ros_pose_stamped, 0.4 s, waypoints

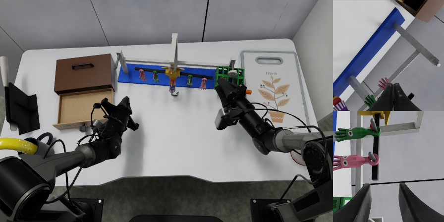R 376 -147 177, 83 56 -8, 13 -5 99, 29. L 352 168 128, 91 -7 -41, 36 62 69, 0. Camera 3 -5 844, 40 4 -92, 0 -100 -4
right_pose: {position: {x: 0.3763, y: -0.1472, z: 0.1771}, orientation: {x: 0.382, y: 0.627, z: 0.616, w: 0.285}}
right_gripper: {position: 0.0294}
left_pose: {position: {x: 0.3523, y: 0.1676, z: 0.1281}, orientation: {x: 0.383, y: 0.748, z: 0.208, w: 0.501}}
left_gripper: {position: 0.0000}

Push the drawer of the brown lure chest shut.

right_pose: {position: {x: 0.3764, y: -0.1483, z: 0.1683}, orientation: {x: 0.393, y: 0.636, z: 0.603, w: 0.279}}
right_gripper: {position: 0.0299}
left_pose: {position: {x: 0.2944, y: 0.2166, z: 0.1000}, orientation: {x: 0.659, y: 0.595, z: 0.300, w: 0.348}}
